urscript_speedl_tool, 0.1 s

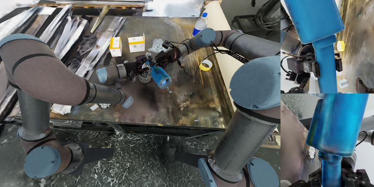R 61 538 443, -90 24 -38, -26 -97 1, 36. L 51 549 477, 89 17 42, -17 98 -4, 88. Camera 760, -2 90 44, 100 2 0

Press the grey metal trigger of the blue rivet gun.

speedl(in_tool([0.000, 0.000, 0.000, 0.00, 0.00, 0.00]), a=5) # right
rq_move(255) # right
speedl(in_tool([0.002, -0.001, 0.013, 0.04, -0.01, 0.06]), a=5) # left
rq_move(33) # left
